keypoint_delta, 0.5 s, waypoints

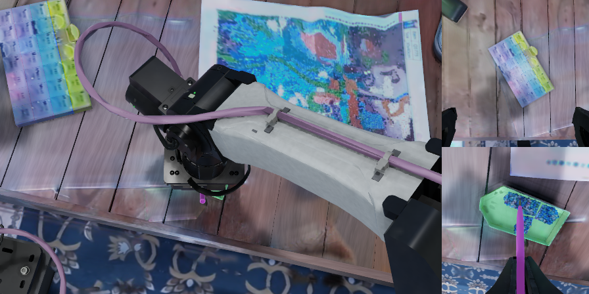R 23 651 183, 0 100 0, 100 0 2, 6. L -280 400 350, 11 89 44, 98 -2 -21, 90. Camera 717, 7 94 33, 100 -8 0

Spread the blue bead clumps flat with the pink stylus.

R501499499505500509491500494 L500500500
